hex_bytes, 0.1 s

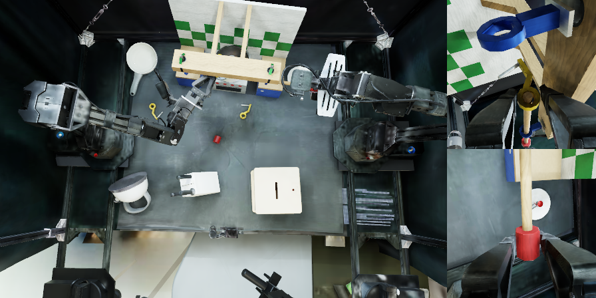R 248 746 313, -18 91 37, 14 -35 93, 24. L -33 741 351, 55 -24 80, -1 -96 -28, 23. Camera 1029, -1 98 18, 100 1 0

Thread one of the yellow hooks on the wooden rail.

800800800800800800FFF7997FE836800800800FFF
